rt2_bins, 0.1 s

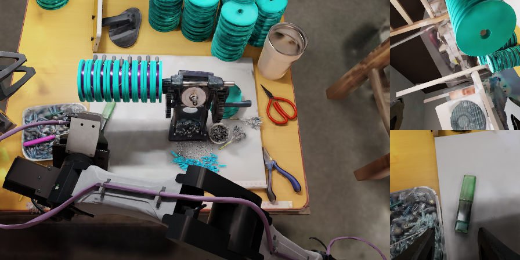R 289 117 59, 83 -10 -55, -14 -99 -4, 37. L 350 212 225, 39 -92 -1, 30 13 -95, 89. Camera -4 -5 838, 37 -11 -92, -3 -99 11

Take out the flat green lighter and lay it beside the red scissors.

0 130 127 125 128 128 128 153 128 128 128 128 128 128 0
